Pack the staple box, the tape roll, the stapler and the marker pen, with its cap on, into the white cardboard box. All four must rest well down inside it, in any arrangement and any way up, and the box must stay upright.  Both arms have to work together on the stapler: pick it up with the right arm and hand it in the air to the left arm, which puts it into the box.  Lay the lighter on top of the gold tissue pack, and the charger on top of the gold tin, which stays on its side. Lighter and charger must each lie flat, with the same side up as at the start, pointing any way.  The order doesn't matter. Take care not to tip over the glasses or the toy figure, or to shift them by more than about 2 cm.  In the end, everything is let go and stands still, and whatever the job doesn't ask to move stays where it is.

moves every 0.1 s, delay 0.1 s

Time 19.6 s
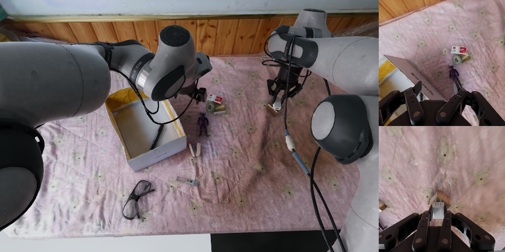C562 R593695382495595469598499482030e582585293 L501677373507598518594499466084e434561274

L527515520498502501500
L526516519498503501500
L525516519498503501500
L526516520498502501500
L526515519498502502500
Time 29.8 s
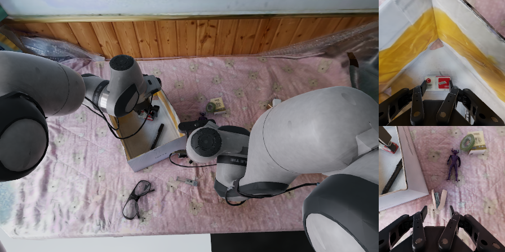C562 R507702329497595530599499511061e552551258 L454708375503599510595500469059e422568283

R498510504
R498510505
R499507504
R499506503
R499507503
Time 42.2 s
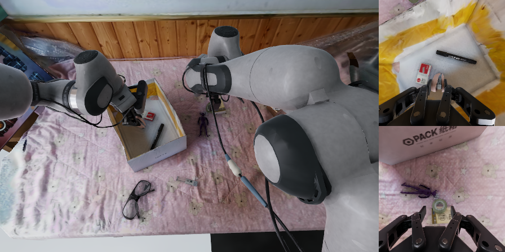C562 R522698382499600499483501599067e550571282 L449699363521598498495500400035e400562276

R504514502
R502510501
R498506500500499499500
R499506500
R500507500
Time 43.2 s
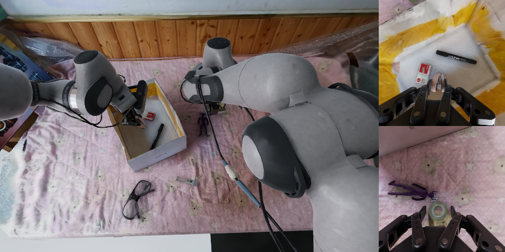C562 R523707383501600500483501599067e547576285 L449699363521598498495500400035e401562276

hold
hold
R500500500500501501460 L500499500500500501537
R499500500500500501460 L500498500500500501537
R499500499500500500460 L500497500500500500537
R499500499500500500460 L498496499500500500529
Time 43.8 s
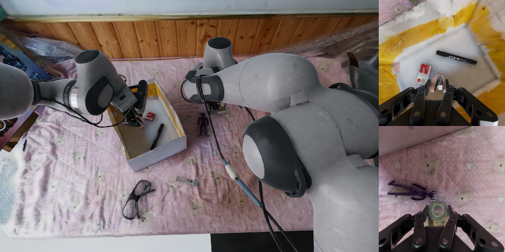C562 R523706383500600500484500599048e547576285 L449699363521598498495500400051e401562275

R500500499500500500460 L498488498500500500520
R501500499500500500460 L499479497500500500511
R501500499500500500460 L497470493500498500500
L493467490500496500500
R500493500 L489468485500493500500
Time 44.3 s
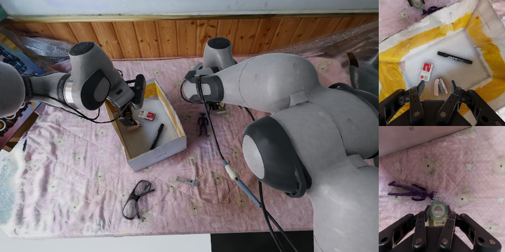C562 R523707383500600500484500599048e547575285 L447688362520598500498500400071e403556269

R500486500 L487470482500492500500
R497474498 L486474479500491501500
R495468495500501500490 L485476477500490501500
R487469492500503500490 L482482475499488501500
R480473489500504499490 L479487473499487501500
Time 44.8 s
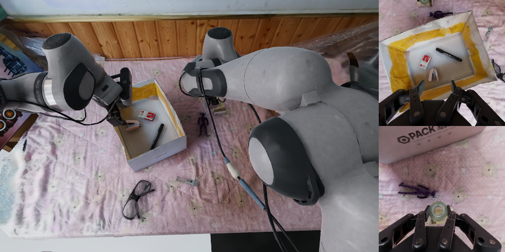C562 R521694382499600500486500599048e548570281 L439675352518598503517499402071e412546252

R475479488499505499490 L478493472500486501500
R475480488499505499490 L478494471500486502500
R477479489500505500490 L478495471500486502500
R477478489500505500490 L478495472500485502500
R476479487500505499490 L477495472500485501500
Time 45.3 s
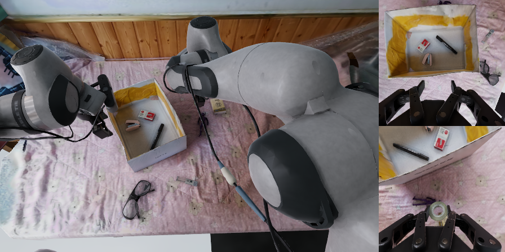C562 R507683376499600500495500600048e545565275 L427671339514599506543499410071e425542235

R475480488500505499490 L478495471499486502500
R475480489500505500490 L478495472499486501500
R475480489499505500490 L478495472499485501500
R474482488499505500490 L477495472499485501500
R471485487500506500490 L478495471499486502500
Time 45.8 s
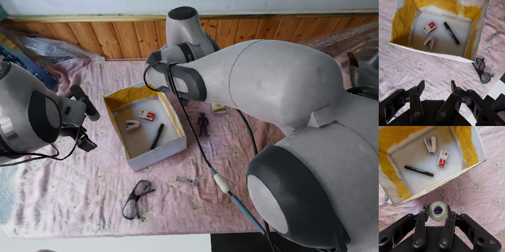C562 R495673371500600500503500600048e542562270 L416669326510599507564499423071e435542222

R470492486500506499490 L479495472499486502500
R471496486500506499490 L478495471499486501500
R470503487500506499490 L478495472499486501500
R470508488500506500490 L477495472499485501500
R472515489500505500490 L486498482499491501500
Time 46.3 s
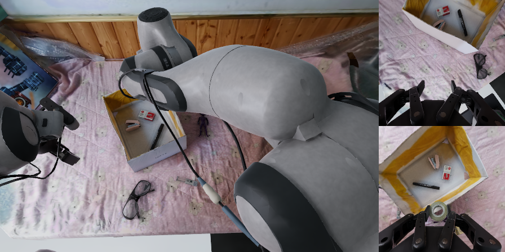C562 R479671363500600500514500599048e538562268 L405666313505600507582500443071e443545211

R474520491500505500490 L495499493
R477524492500505500490
R478525492500504500490
R479525492500504500490 L499501498
R478525492500504500490 L499501498
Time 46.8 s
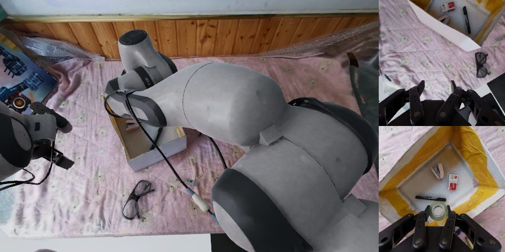C562 R466682358500600500523500597048e531568269 L402665310505600507585500447071e446547208

R478526492500504500490
R479526492500504500490
R487515496
R491513498500502500490
R493513498
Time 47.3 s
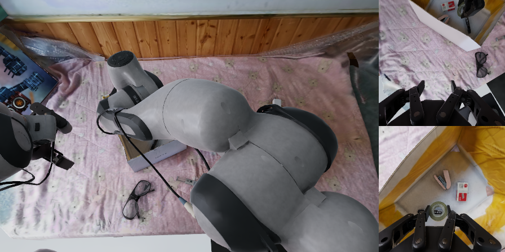C562 R457694354500600500529500596048e525575271 L402665309505600506585500447071e446547208

R491518497500502500490
R491514498
R495509499 Le506502501
R498507500 Le506502502
R498509500
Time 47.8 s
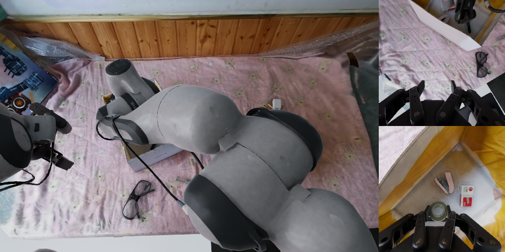C562 R455701353501600500531500595048e522578272 L402665309504600507585500447071e447547208

R497508500
R497506500
R498506500
R498507500
R498505500
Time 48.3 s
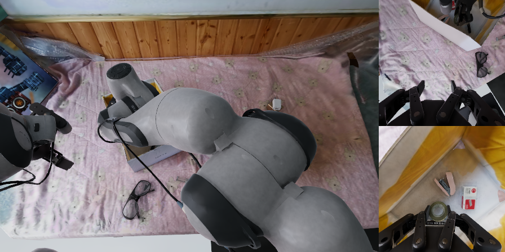C562 R454704353501600500531500595048e522580273 L402665309504600507585500447071e448548208

R498501500
hold
hold
hold
R500499500500501500518
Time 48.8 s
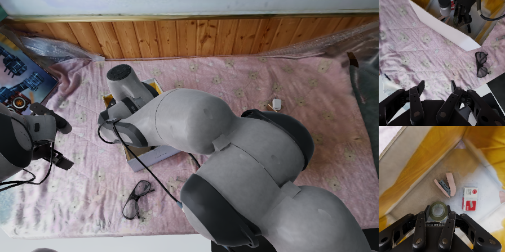C562 R454705353500600500531500595048e521580273 L402665309504600507585500447071e448548208

R500498500500501500518
R501489499500500500518
R502481498500500500512
R508468491
R514463485
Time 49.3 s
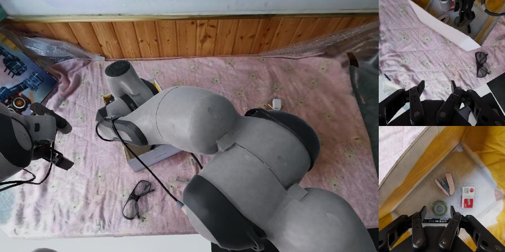C562 R454699353500600500531500595066e523577271 L402665309504600507585500447071e448548208

R522459476
R527459471500499500500
R531462467
R531465466
R529479469501499500500
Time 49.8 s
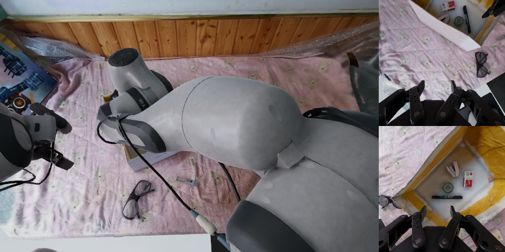C562 R467676338500600499531501595066e536557258 L402665309504600507585500447071e448547208

R526491472
R523501475
R523502475500499500500
R524502474
R524505474
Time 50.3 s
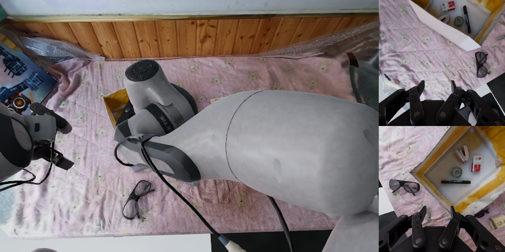C562 R479674323500600499530501595066e546548247 L402665309504600507585500447071e448547208

R522513477
R520519479
R518525482501499500500
R516526483
R515526484
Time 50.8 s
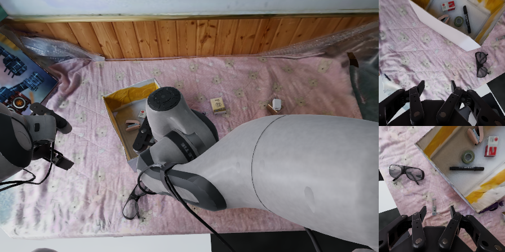C562 R489683313500600499529501596066e550545242 L402665309504600507585500447071e448547208

R514523486
R509516492
R506513494
R506512494
R508513492
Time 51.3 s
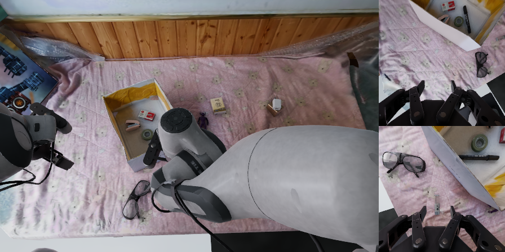C562 R495693306500600499529500596066e550545243 L402665309504600507585500447071e448547208

R506510494
R504507496
R502505498
R502505499500499500500
R503505498
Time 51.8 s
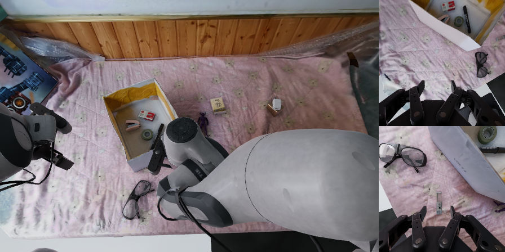C562 R496696304500600500529500596066e549546243 L402665309504600507585500447071e448547208

R504506497
R503507497
R502506498
R501503499
hold
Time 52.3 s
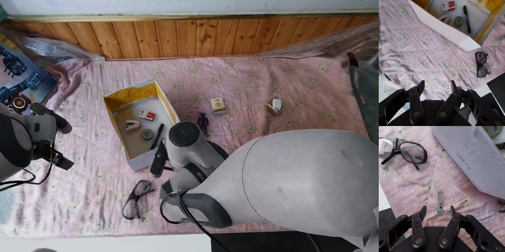C562 R498699303501600499528500596066e549546244 L402665309504600507585500447071e448547208

hold
hold
R500508501501500500473
R500514502501501500473
R500517502500501500475
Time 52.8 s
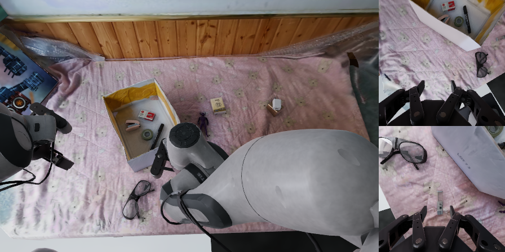C562 R498700303500600500529500596058e548546245 L402665309504600507585500447071e448547208

R500513502500501500485
R499508502500500501495
R499508500
R500509500
R500507501
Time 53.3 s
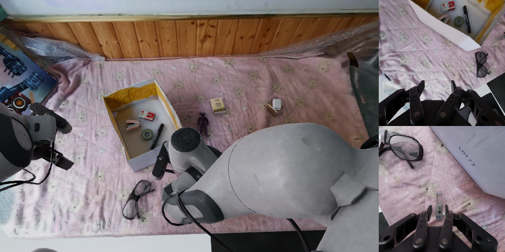C562 R498706303500600500529500596038e544549249 L402665309504600507585500447071e448547208

R499507501
R499507501
R499506500
R499502501
hold
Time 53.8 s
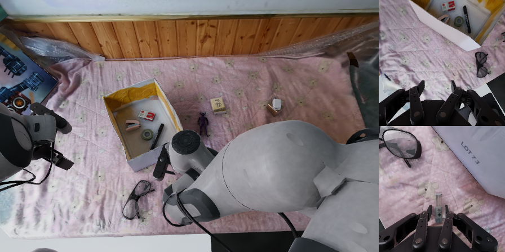C562 R498709303500600500529500596038e543550251 L402665309504600507585500447071e448547208

hold
hold
R500500499500500499463
R500500499500500500463
R500500500500500500465
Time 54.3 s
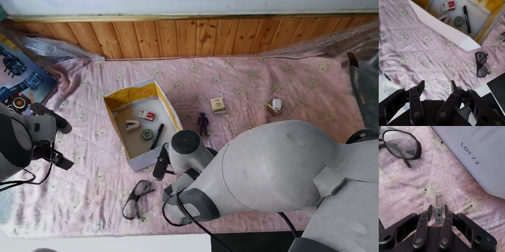C562 R498709303500600500529500596026e543550251 L402665309504600507585500447071e448547208

R501500501500500500475
R500500500500500500482
R500500500500500500482
R500500500500500500482
hold
R500493501
R501486501
R503474507
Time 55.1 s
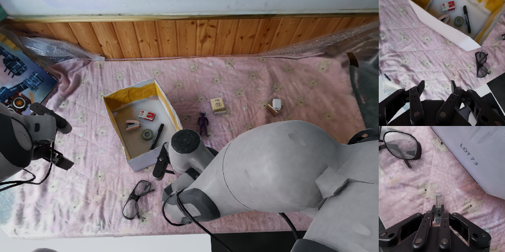C562 R498706304500600500529500596019e545549249 L402665309504600507585500447071e448547208

R506467512
R512461525
R515459533
R517459539
R515461538
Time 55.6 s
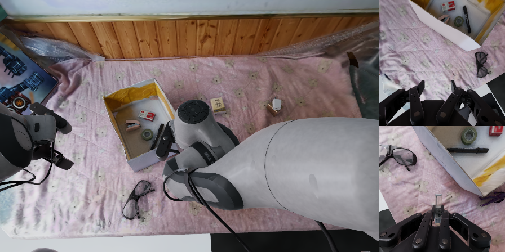C562 R504686317500600500529500596019e554544243 L402665309504600507585500447071e448547208

R515463538
R517465540
R516480538
R514493534
R511507531
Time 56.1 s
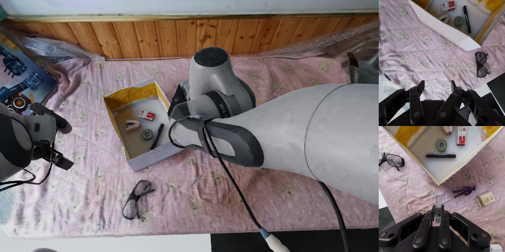C562 R512672337500600500529500596019e557544245 L402665309504600507585500447071e448547208

R511508532
R512510531
R511513530
R511516530
R510516532
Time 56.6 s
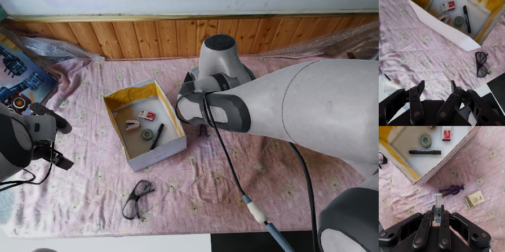C562 R518677351500600500529500596019e553549255 L402665309504600507585500447071e448547208

R511515531
R511515531
R511515531
R511515531
R511515531
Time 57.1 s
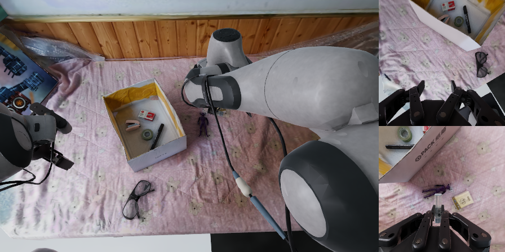C562 R525686368500600500529500596019e551558269 L402665309504600507585500447071e448547208

R511514530
R511515530
R510514528
R506510518
R504510513
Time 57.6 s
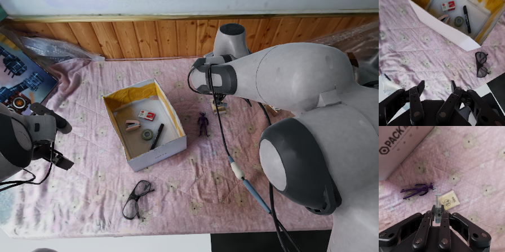C562 R531693382500600500529500596019e550567279 L402665309504600507585500447071e448547208

R502511510
R503513512
R503512510
R502506507
R501505504
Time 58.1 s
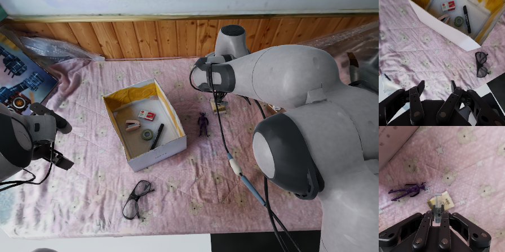C562 R532698386500600500529500596019e550572284 L402665309504600507585500447071e448547208

R500507502
R500508502
R500508503
R500505503
R500505502
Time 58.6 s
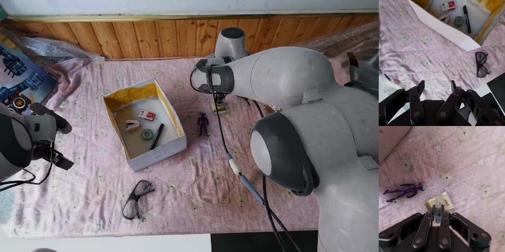C562 R533701387500600500529500596019e550574285 L402665309504600507585500447071e448547208

R500505502
R500504501
R499502501
hold
hold
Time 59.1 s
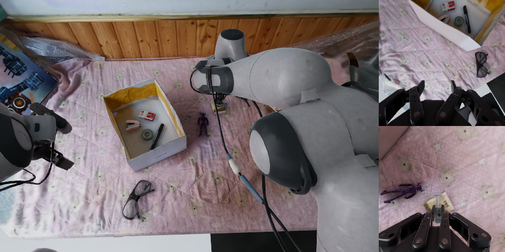C562 R532702387500600500529500596019e550575286 L402665309504600507585500447071e448547208

hold
hold
R500500501500500500519
R500499501500500500519
R500489501500500500519
R501481500500500500511
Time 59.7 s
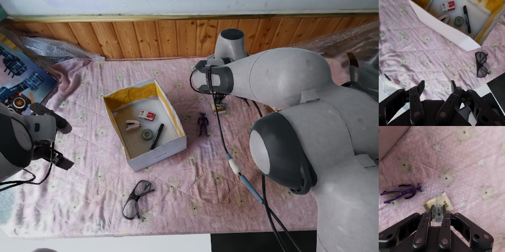C562 R532702387500600500529500596031e550574285 L402665309504600507585500447071e448547208

R501465498
R502457498
R501461498
R502470498
R501488499
